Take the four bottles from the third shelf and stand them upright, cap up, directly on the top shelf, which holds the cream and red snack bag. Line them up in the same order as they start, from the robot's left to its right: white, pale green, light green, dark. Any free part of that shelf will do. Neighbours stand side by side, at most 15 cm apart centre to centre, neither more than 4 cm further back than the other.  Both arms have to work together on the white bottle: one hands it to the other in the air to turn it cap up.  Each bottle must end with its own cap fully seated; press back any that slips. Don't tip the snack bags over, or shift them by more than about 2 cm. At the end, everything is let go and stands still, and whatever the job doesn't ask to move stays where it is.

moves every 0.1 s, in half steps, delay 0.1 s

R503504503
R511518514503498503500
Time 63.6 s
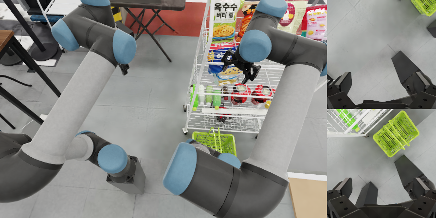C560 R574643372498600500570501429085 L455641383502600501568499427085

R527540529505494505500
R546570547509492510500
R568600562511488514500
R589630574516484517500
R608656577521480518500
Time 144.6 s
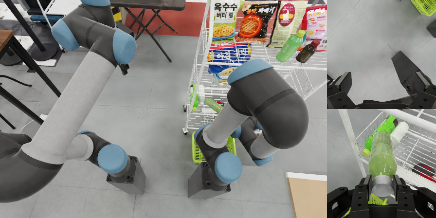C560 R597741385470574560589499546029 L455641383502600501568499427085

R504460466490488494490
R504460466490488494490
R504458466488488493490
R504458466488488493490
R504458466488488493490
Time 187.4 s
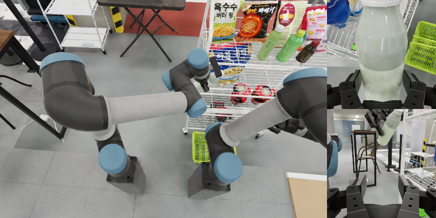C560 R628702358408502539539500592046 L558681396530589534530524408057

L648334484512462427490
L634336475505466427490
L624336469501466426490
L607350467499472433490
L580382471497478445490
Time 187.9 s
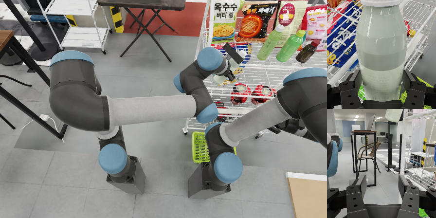C560 R628702358408502539539500592046 L580656394553570547556513418057

L553420479498486464490
L532452486499492478490
L519476492499496488490
L511488495
L505494497
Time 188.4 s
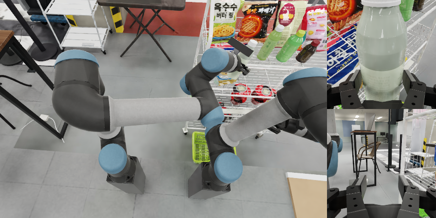C560 R628702358408502539539500592046 L588644391562560551563501422057

L504498499
L504498499
L504500499
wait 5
L508498508
L513498520501500498490
L517498531503500497490
L519498539505500495490
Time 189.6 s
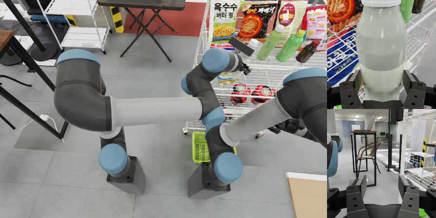C560 R628702358408502539539500592046 L589644392563559551563500423057

L521500544505500495490
L521500546505498495490
L521500546505498495490
L521500546505498495490
L521500546505500495490
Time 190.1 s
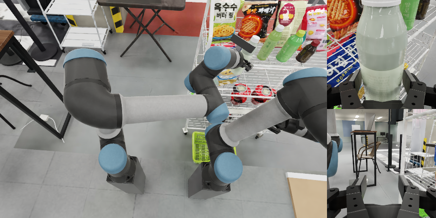C560 R628702358408502539539500592046 L593644397564556553564500423057

L521500546505500495490
L521500546505500495490
L521500546504500493490
L520500549504500493490
L520498549504500493490
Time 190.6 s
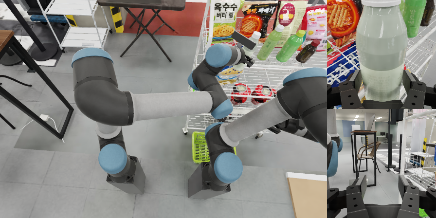C560 R628702358408502539539500592046 L596644404566552554564500423057

L520498549505498495490
L522498548505498495490
L521500546505498495490
L521500546505500495490
L521500546505500495490
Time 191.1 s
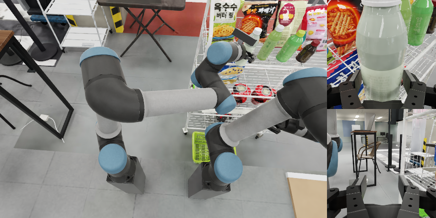C560 R628702358408502539539500592046 L600643411567549556564500423057

L521500546505500495490
L520500549505500495490
L520500549505500495490
L520500549505498495490
L522500548504498493490
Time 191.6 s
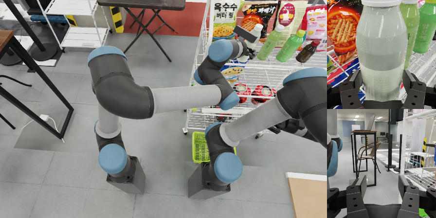C560 R628702358408502539539500592046 L603643417568545557564500423057

L521502546504498493490
L521504546505500495490
L519506547505500495490
L515510540
L512512532
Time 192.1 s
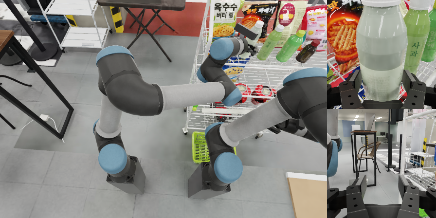C560 R628702358408502539539500592046 L607644424569542559565500424057

L508520525
L507528521
L504528516
L500526510
L499520506
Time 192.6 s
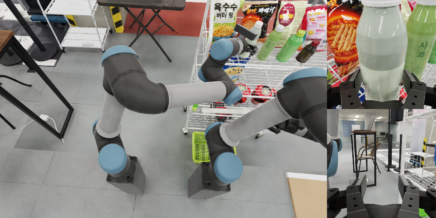C560 R628702358408502539539500592046 L608647427570540559565500424057

L497516505
L497514505500500500515
L497512503500500500515
L497510503500500500515
L497508503500500500515
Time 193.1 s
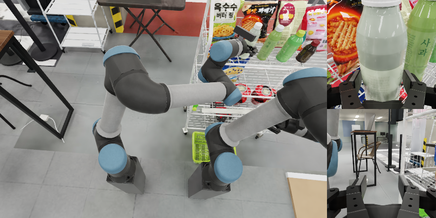C560 R628702358408502539539500592046 L609648428570540559565500424057

L495508503500500502515
L495508503
L489502496
L481494490
L474486486
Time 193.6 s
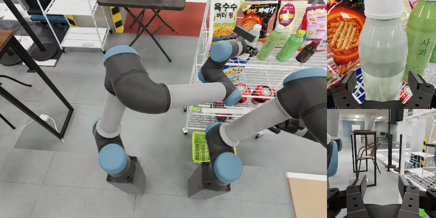C560 R628702358408502539539500592046 L608648428570539559565500424072

L469480481
L468476477
L467474475
L467474473
L467474473
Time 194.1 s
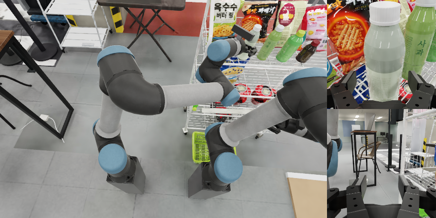C560 R628702358408502539539500592046 L605645425570540560565500424072

L465472473
L465472473
L465472473
L467472473
L467474473
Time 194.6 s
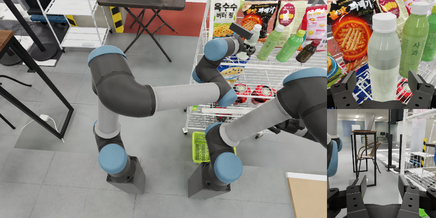C560 R628702358408502539539500592046 L600640421570540560565500424072

L467474473
L469476474
L475484481
L483490488
L488496493
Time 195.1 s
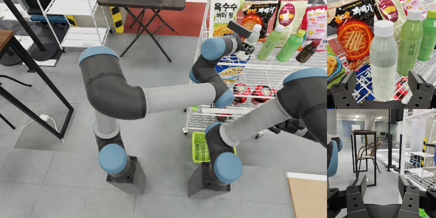C560 R628702358408502539539500592046 L596636418570540560565500424072

L493500496
L495502497
L495504497
L498504499
L498504499
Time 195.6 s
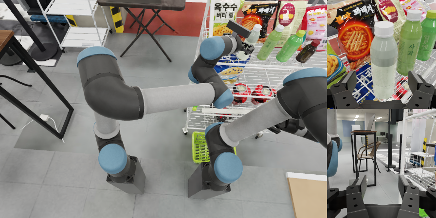C560 R628702358408502539539500592046 L595635417570540559565500424072

hold
hold
hold
hold
hold
